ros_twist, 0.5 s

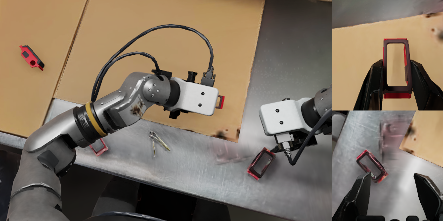R 245 -168 88, -25 34 -91, 92 37 -11, 50. L 301 -39 44, 22 -69 -69, -95 -1 -30, 27. Camera 103 4 721, 23 5 -97, 21 -98 0

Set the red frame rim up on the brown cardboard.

right_twist: {linear: {x: -0.029, y: -0.008, z: -0.019}, angular: {x: -0.17, y: -0.23, z: 0.52}}
right_gripper: {position: 0.050}
left_twist: {linear: {x: -0.004, y: 0.011, z: -0.013}, angular: {x: -0.13, y: 0.37, z: 0.14}}
left_gripper: {position: 0.015}
